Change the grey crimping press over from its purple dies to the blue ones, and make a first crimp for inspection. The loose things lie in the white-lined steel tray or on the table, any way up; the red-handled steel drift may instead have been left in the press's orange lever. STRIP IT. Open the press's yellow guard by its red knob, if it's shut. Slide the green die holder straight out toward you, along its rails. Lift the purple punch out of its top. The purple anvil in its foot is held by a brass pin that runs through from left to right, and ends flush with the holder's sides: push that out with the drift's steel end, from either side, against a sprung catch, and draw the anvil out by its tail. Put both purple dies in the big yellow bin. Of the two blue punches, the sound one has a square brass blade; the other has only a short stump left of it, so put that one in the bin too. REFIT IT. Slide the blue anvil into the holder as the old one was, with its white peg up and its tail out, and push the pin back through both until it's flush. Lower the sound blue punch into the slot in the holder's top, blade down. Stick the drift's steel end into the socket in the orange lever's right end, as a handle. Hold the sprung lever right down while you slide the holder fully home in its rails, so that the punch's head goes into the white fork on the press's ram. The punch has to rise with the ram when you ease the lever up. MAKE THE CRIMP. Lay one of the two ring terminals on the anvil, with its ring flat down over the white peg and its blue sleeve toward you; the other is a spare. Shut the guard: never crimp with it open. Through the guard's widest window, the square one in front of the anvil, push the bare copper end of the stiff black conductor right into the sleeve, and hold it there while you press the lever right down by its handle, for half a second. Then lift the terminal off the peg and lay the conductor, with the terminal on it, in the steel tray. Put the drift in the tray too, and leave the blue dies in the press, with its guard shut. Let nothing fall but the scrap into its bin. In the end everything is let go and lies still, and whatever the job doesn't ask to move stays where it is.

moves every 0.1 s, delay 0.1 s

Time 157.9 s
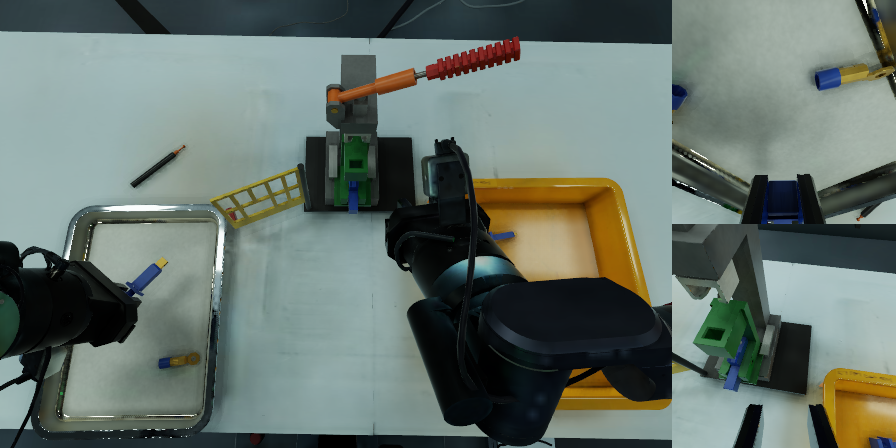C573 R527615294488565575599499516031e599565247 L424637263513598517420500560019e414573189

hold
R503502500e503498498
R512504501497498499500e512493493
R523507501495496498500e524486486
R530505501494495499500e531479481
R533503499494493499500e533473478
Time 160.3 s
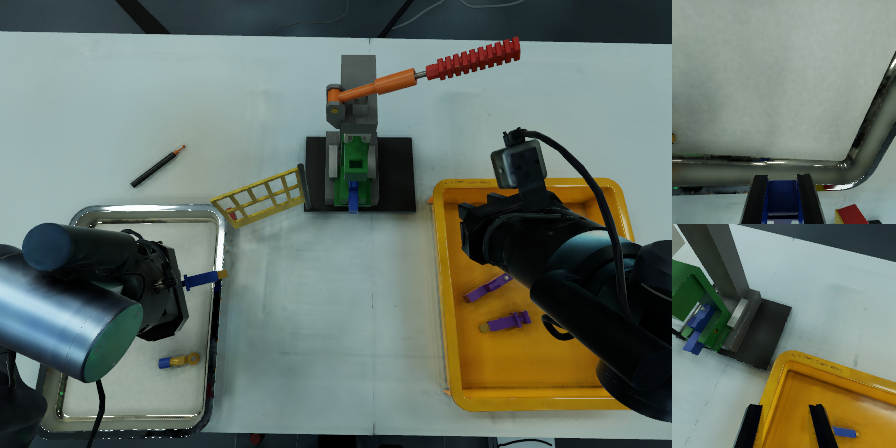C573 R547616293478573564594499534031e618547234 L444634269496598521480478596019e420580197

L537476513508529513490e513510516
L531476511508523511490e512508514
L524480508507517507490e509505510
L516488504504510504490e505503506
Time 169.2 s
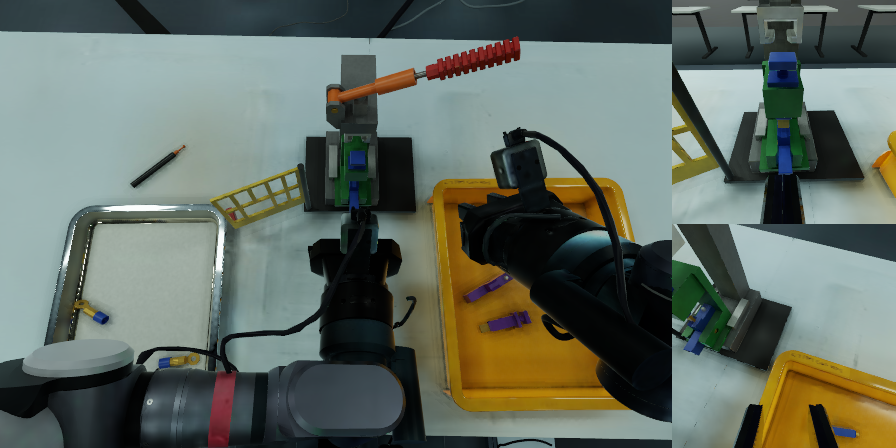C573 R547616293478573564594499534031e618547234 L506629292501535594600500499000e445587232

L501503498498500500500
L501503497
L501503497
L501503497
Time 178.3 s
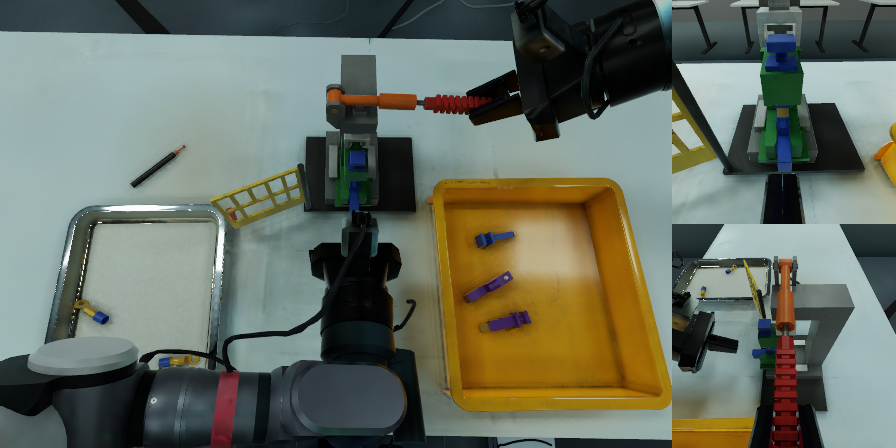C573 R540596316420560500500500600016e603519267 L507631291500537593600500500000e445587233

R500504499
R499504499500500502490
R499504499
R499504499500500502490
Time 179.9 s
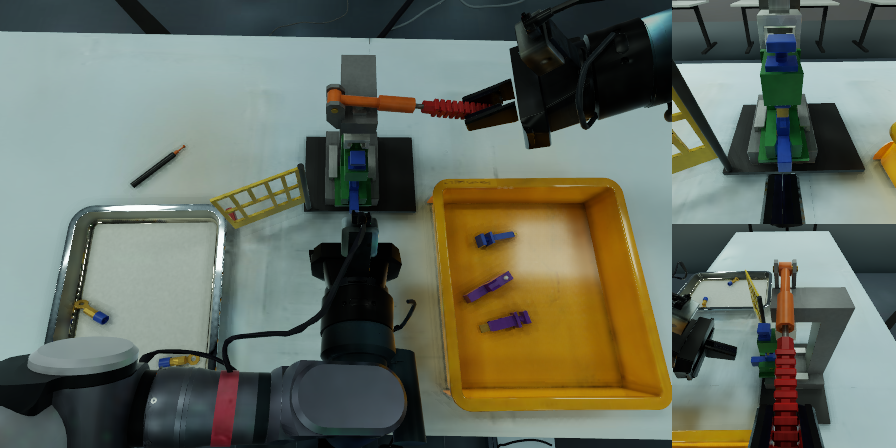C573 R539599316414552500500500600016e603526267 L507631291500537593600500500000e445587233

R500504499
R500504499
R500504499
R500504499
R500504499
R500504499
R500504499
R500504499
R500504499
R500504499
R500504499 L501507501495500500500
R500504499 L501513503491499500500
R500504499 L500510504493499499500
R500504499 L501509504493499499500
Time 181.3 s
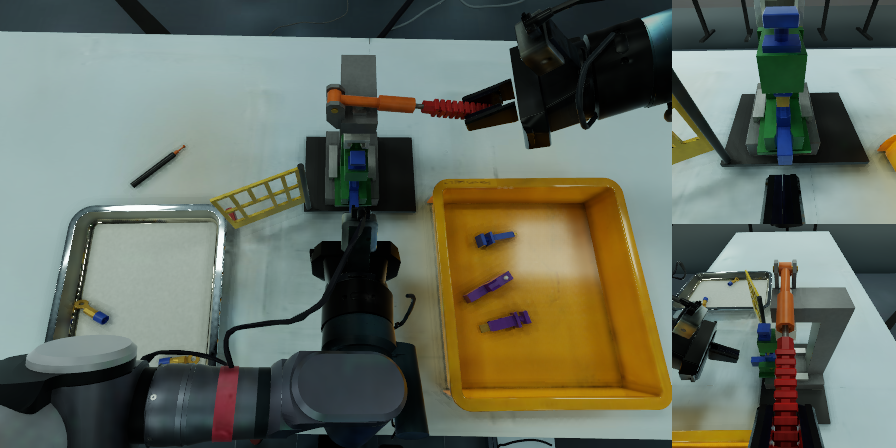C573 R539599316414552500500500600016e603526268 L507635291500544590600500500000e446587233

R500504499 L502512504492499500500
R500504499 L501510504493499500500
R500504499 L501508506495499500500
R500504499 L501506509497499500500
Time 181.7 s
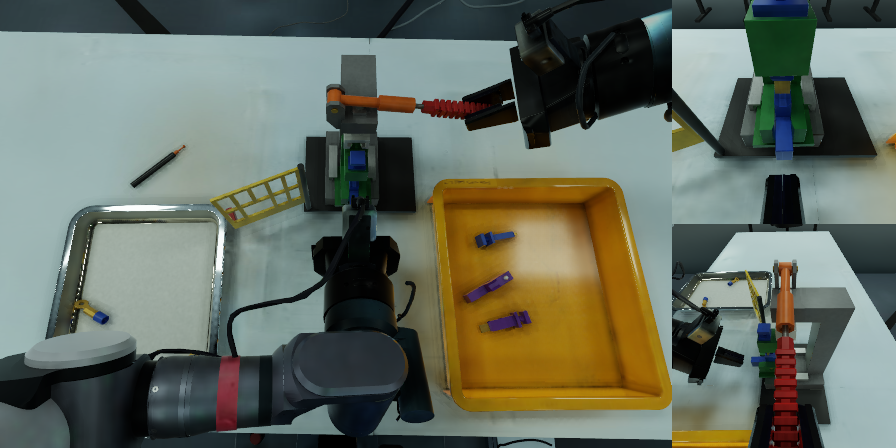C573 R539599316414552500500500600016e602526268 L507639292499553585600500501000e446587235

R500504499 L501504511e503497512
R500504499 L501502511e501496513
R500504499 L500500511
R500504499 L498501511
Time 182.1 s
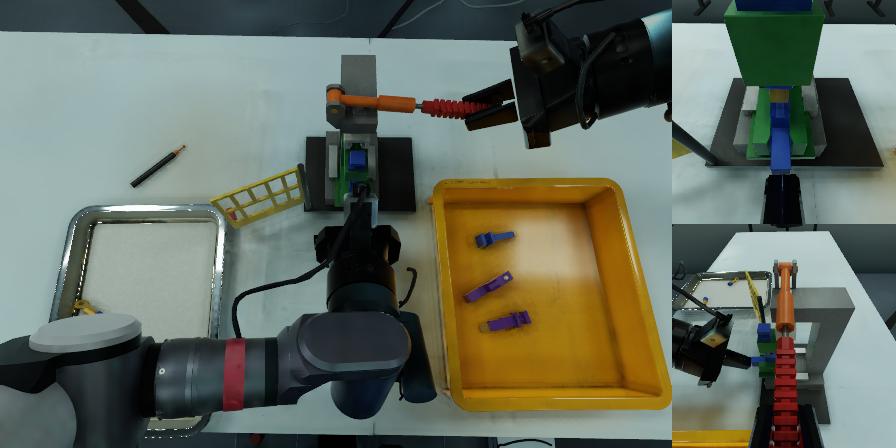C573 R539599316414552500500500600016e602526268 L507640296498555584600500502000e448586238

R500504499 L498501512500501500500
R500504499 L498500513
R500504499 L497500513
R500504499 L498500513501501500500
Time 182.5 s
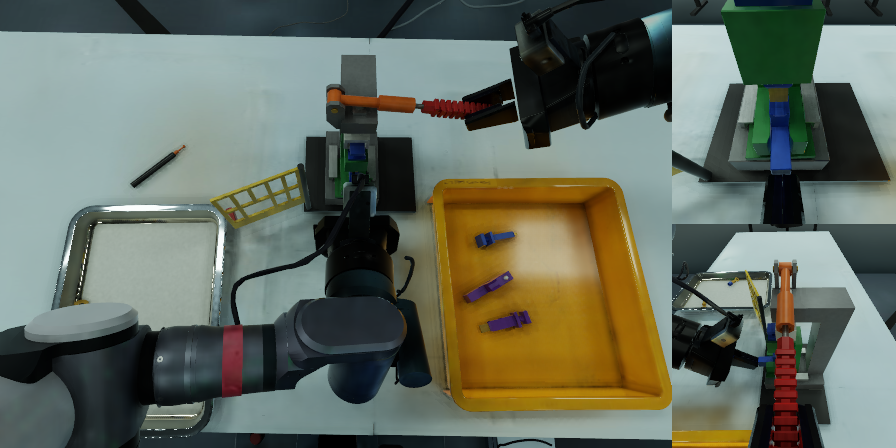C573 R539599316414552500500500600016e602526268 L507640300500555584600500501000e447585241

R500504499 L498500511
R500504499 L498500509e499496510
R500504499 L498500508e500496510
R500504499 L498499507
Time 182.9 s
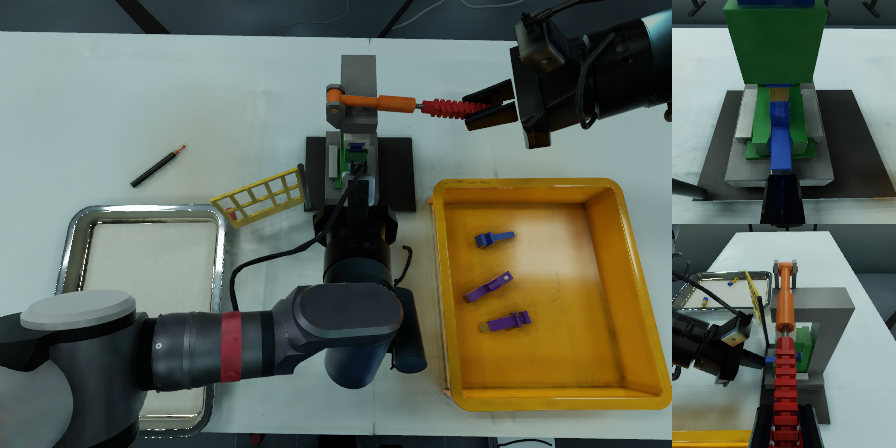C573 R539599316414552500500500600016e602526268 L507641304501555584600499500000e447584243

R500504499 L499500504
R500504499 L499500503
R500504499 L499500503
R500504499 L499499503
R500504499 L499496498
R500504499 L499492493
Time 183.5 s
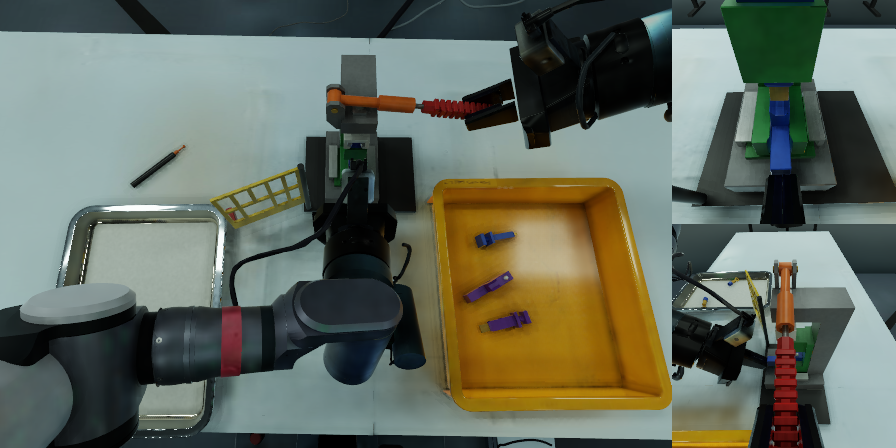C573 R539599316414552500500500600016e603526268 L507640305500555584600500500000e447583244

R500504499 L500494493
R500499499499500495490 L499495492502500500532
R501494499499500492490 L499492491504500500532
R501494499501500494490 L500495492503501500523
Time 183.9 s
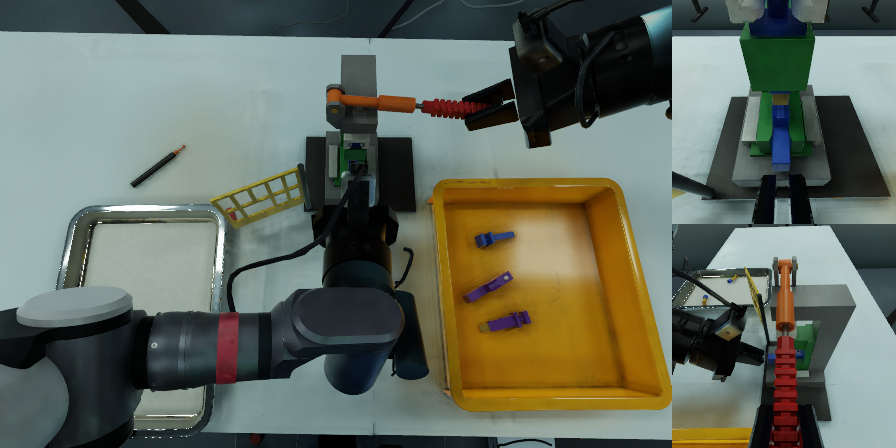C573 R540598316417555499500501600016e603524268 L507637302500552585600500500017e446584243

R501491499501500495490 L499494493505500500505
R501489499500500493490 L498490493508500501500
R501492500500499494490 L500494494505500501500e501499501
R500492500500499494490 L502493494505500500500e502499501
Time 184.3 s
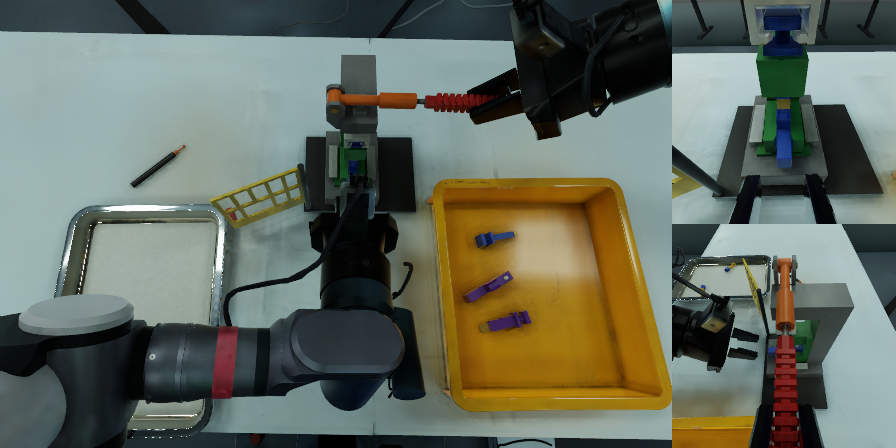C573 R540595316422562500500501600016e604517267 L506634300500545589600500500031e445584242

R500490499500500492490 L502488494509501500500
R500491500501500495490 L501492494506501500500
R500491500501499495490 L500499496
R499489499500500492490
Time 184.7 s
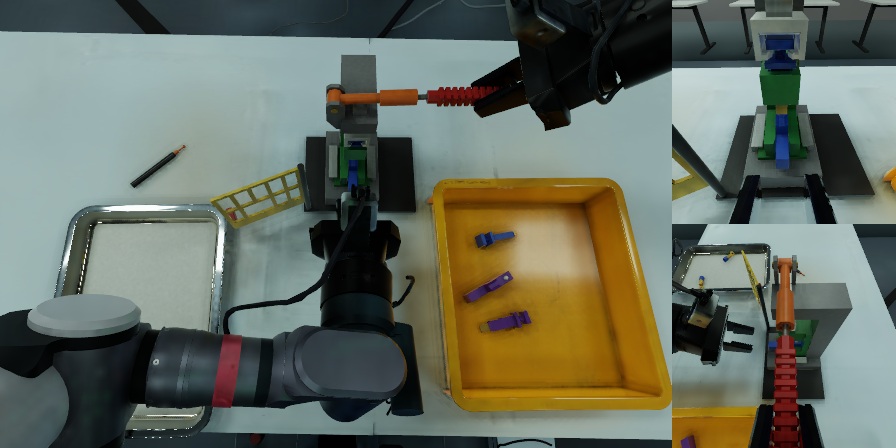C573 R540591316427569500500501600016e603511267 L507630298501537593600500499031e446584242

R499486500500500490490
R498486500500499491490
R498486500501499491490
R498487500501499491490
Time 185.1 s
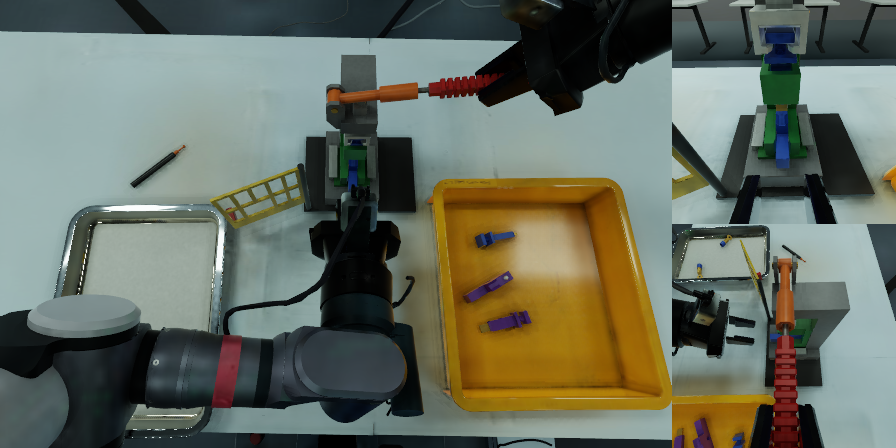C573 R540586316437577499500501600016e601503267 L507630298500537593600500499031e446584242

R497487500501499491490
R497487500500500491490
R496487500500500490490
R496488500500499490490
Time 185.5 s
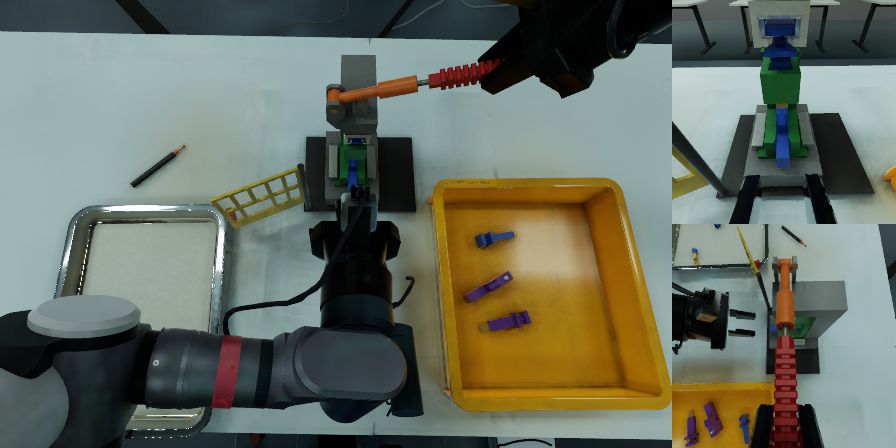C573 R539581316447585499501501600016e597496267 L507630298500538593600500499031e446584242

R497493500501499494490
R497494500501499495490
R496492500500500494490
R496492500500499494490
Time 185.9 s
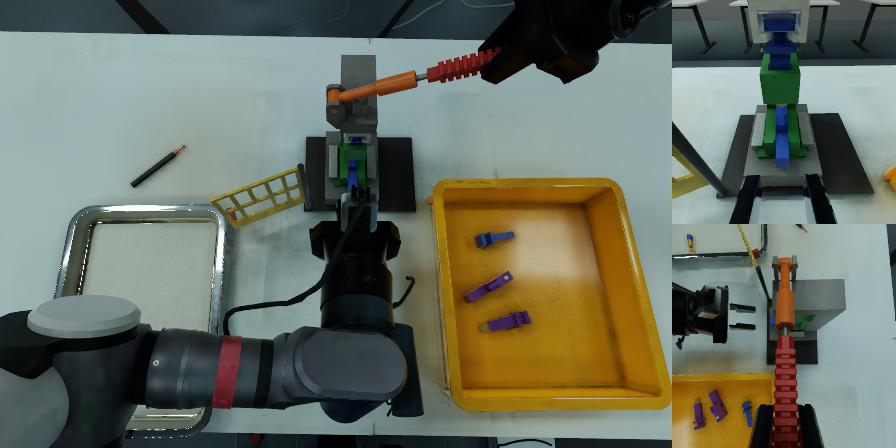C573 R537577316456590499501501600016e593490268 L507630298501538593600500499031e446584242

R498497500
hold
R500500499500500500517
R500500499500500500517
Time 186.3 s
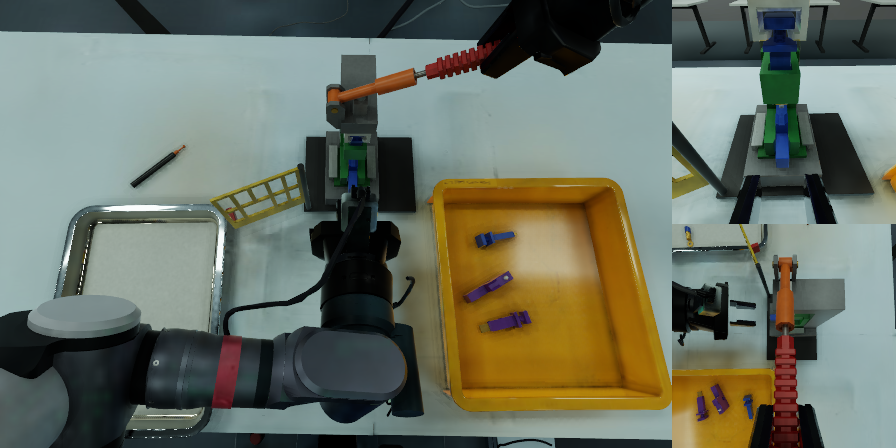C573 R537576316459591499500501600016e591488268 L507630298501538593600500499031e446584242

R500500500500500500514
hold
hold
hold
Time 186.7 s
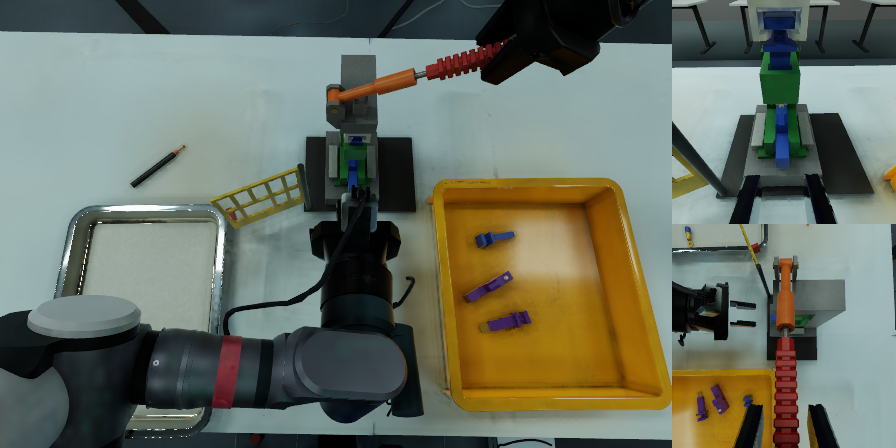C573 R537576316459591499500501600031e591488268 L507630298501538593600500499031e446584242

hold
R502497500
R503493500
R504491501
R503492501
R503494501
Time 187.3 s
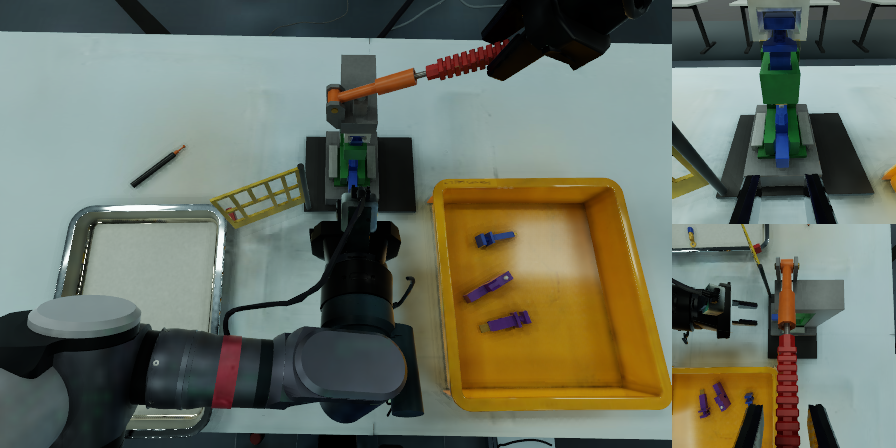C573 R538573316460592499499501600031e592487267 L507630298501538593600500499031e446584242

R503494500
R503494500
R503494501
R503495500
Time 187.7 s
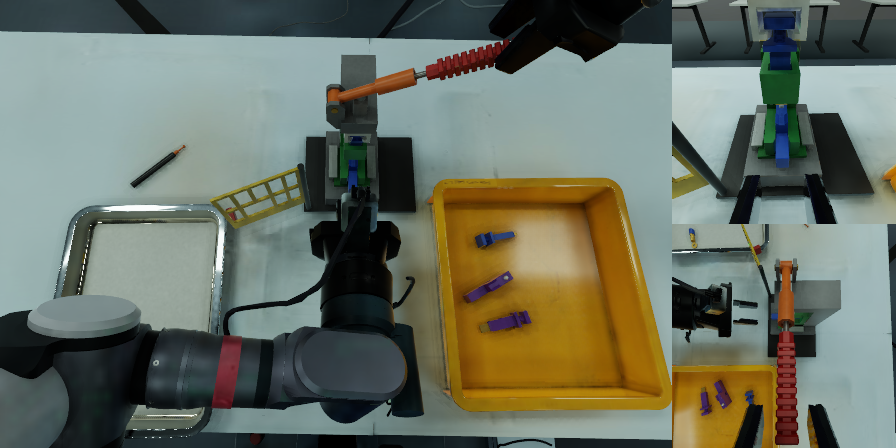C573 R538571316460591499500501600031e592486266 L507630298501538593600500499031e446584242

R502495501
R502496500
R502497501
R502497501
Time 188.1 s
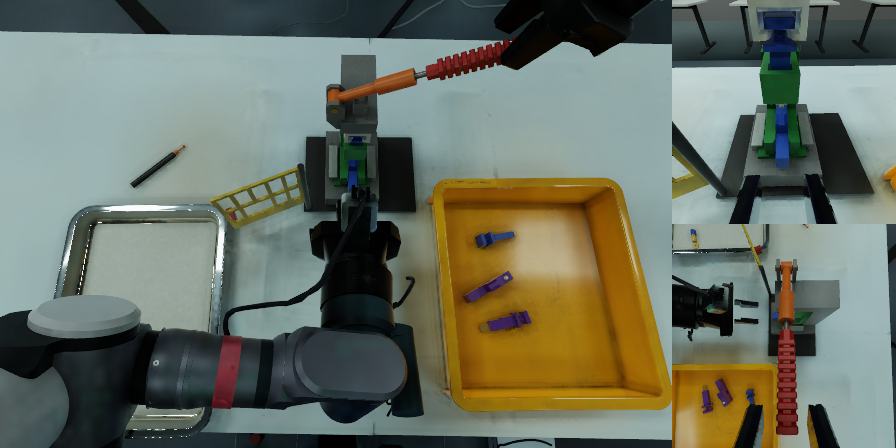C573 R539570316460591499500501600031e593486265 L507630298501538593600500499031e446584242

R501497500
R501496500
R502497500
R502497500
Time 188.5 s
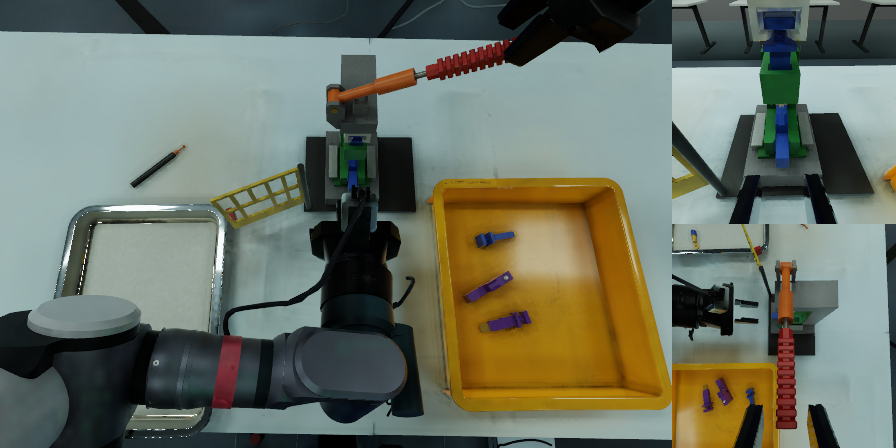C573 R539569316460591499500501600031e593486265 L507630298501538593600500499031e446584242

R502497500
R502497501
R502497501
R501497501
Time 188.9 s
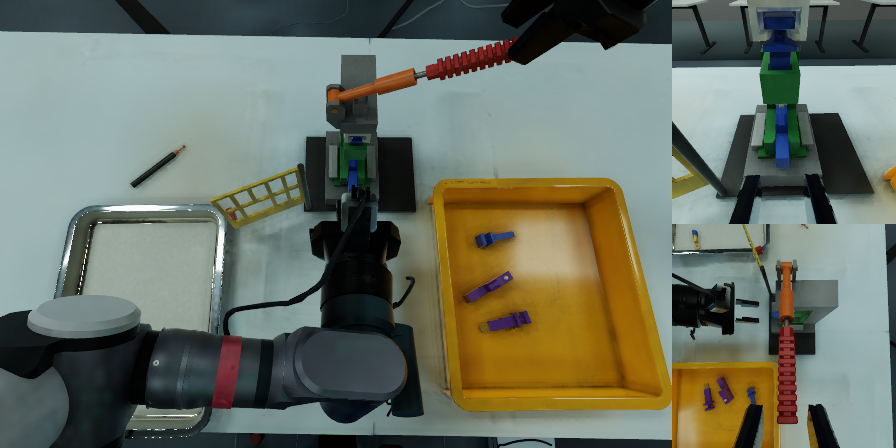C573 R540568316460592499500501600031e593485265 L507630298501538593600500499031e446584242

R501496500
R502496500
R502497500
R501499500
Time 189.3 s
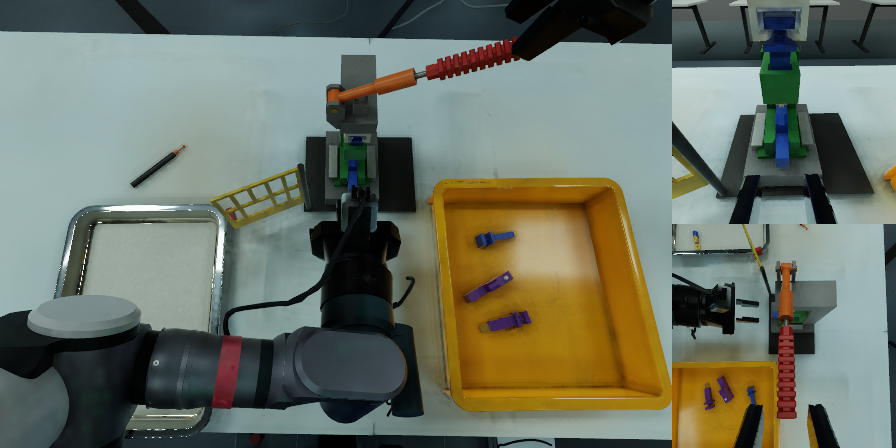C573 R540567316460591499500501600031e594485264 L507630298501538593600500499031e446584242

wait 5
L501502499498501500500e499500500
L506508495494504500500e495500499
L512513489488509499500e490500499
L517515482483514498500e483499499
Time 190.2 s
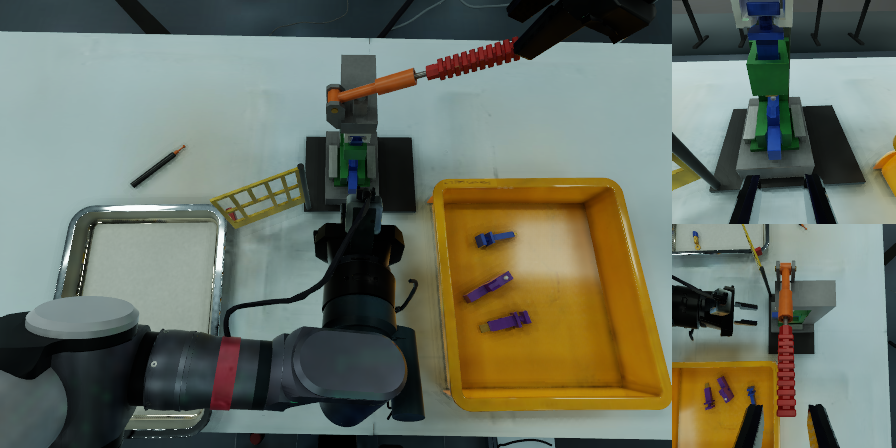C573 R541567316459591499500501600031e594485264 L509632296505543590600500494031e445584241

L524511475481518495500e478499498
L530503468480522492500e476498497
L535489461482526488500e473497497
L537472457485528484500e471495496
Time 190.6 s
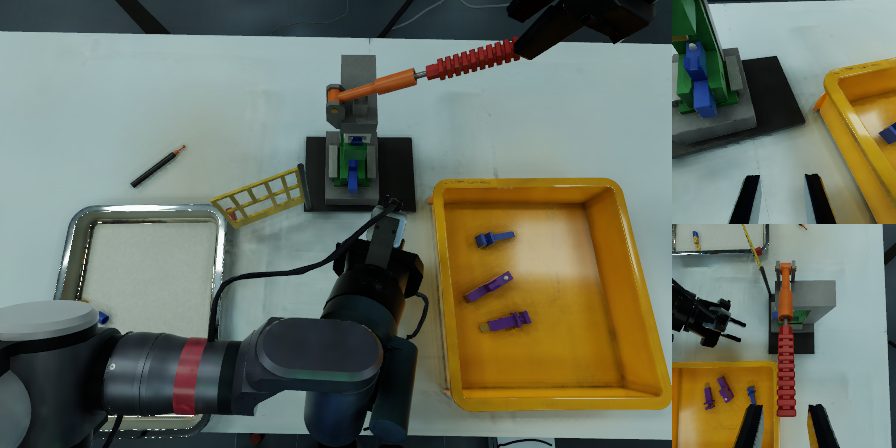C573 R541567316459591499500501600031e594485264 L521635283534564569593487466031e436584240

L537455455489529481500e471494495
L532440456493527477500e472493495
L525428457496525475500e473492495
L516423461499522475500e475492495
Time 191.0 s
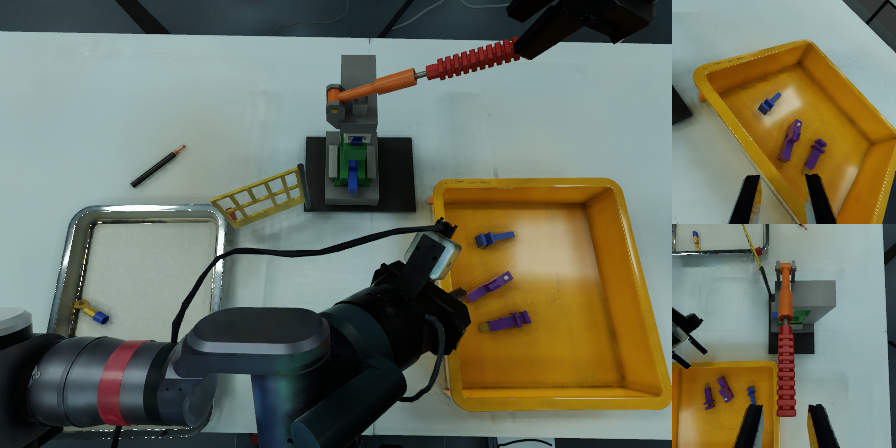C573 R541567316459591499500501600031e594485264 L537615264575555536563457436031e426582239

L509425468501517477500e479492496
L502434474502513480500e483493496
L499448481503509484500e487494497
L497470490502504491500e491496498
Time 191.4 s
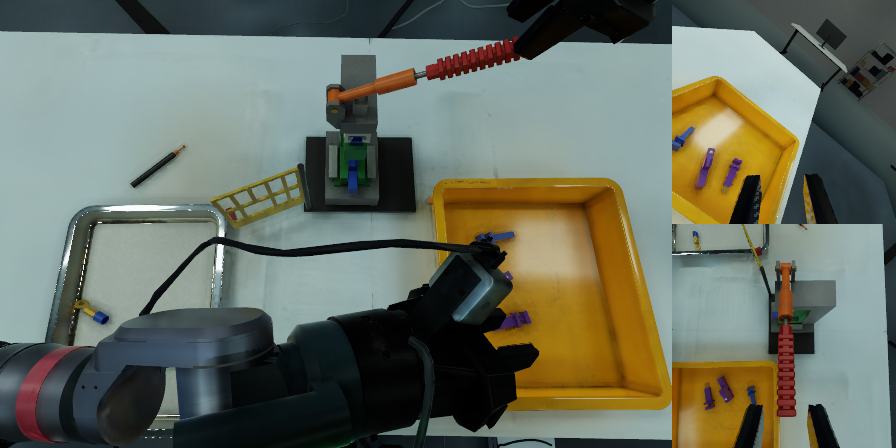C573 R541567316459591499500501600031e594485264 L540586250595528516530443423031e418579237

L498489497500501497500e496498500
L499498501
hold
hold
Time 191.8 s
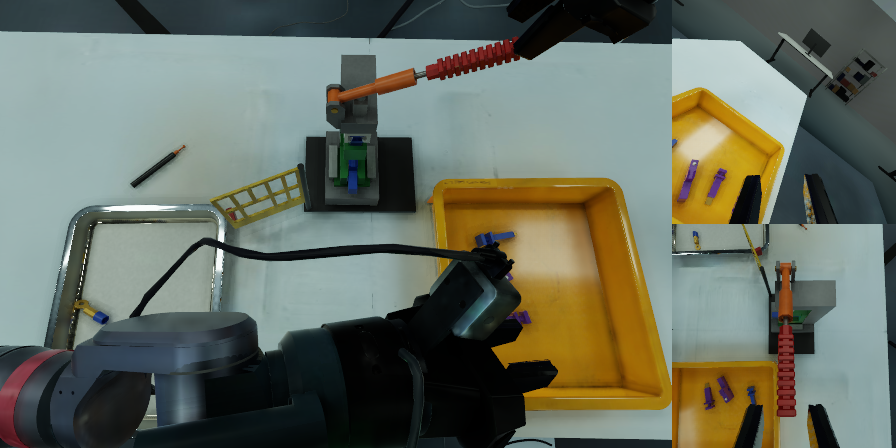C573 R541567316459591499500501600031e594485264 L540581248596523514525442422031e416578237

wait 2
L499501501501501500500e498499502
L499505502503501499500e497498502
L499511505504502499500e496497503
L499517505506503499500e495496504
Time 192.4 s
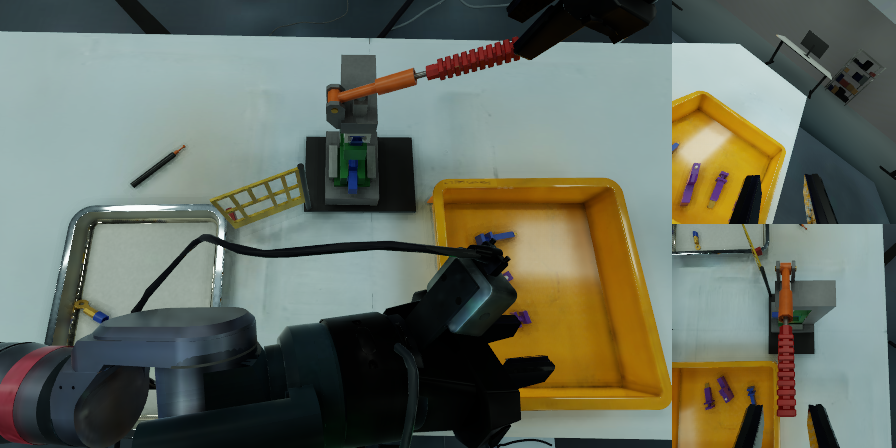C573 R541567316459591499500501600031e594485264 L540582249597521514523444421031e415578237

L497520508508503499500e494495505
L493523511510504499500e492493505
L489525514510504498500e491492505
L485526519511502497500e490492506
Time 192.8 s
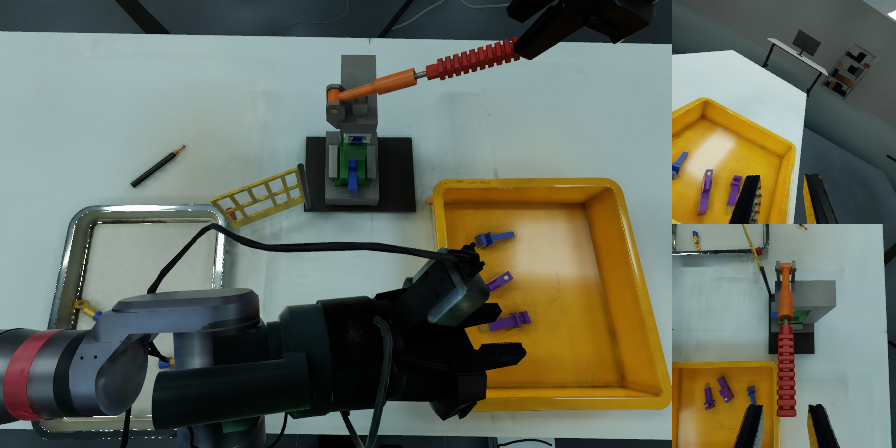C573 R541567316459591499500501600031e594485264 L538589253598516511517454413031e413575239

L481526523513500496500e490491506
L477525525514500497500e490491506
L472523527514499497500e490490507
L468519529515498496500e490489506
